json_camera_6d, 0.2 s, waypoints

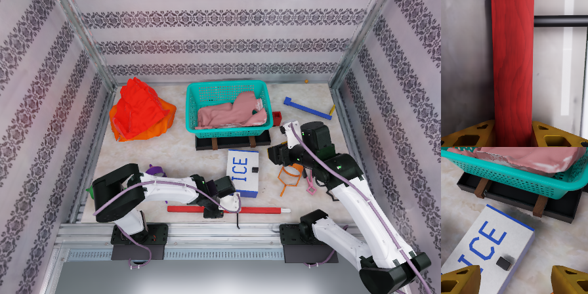R 186 3 794, -42 -19 89, 88 -31 35, 46. L -5 240 935, 27 48 84, -2 87 -49, 20. Camera 945, -2 -50 -87
{"right": {"position": [0.186, 0.003, 0.794], "rotation": [-0.212, -0.931, -0.297, 0.882, -0.313, 0.351], "gripper": 0.046}, "left": {"position": [-0.005, 0.240, 0.935], "rotation": [0.963, -0.118, -0.241, -0.017, 0.869, -0.494], "gripper": 0.020}}

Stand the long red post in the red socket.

{"right": {"position": [0.189, -0.042, 0.779], "rotation": [-0.050, -0.905, -0.422, 0.926, -0.200, 0.319], "gripper": 0.073}, "left": {"position": [-0.014, 0.229, 0.904], "rotation": [0.971, -0.119, -0.208, -0.007, 0.854, -0.521], "gripper": 0.000}}
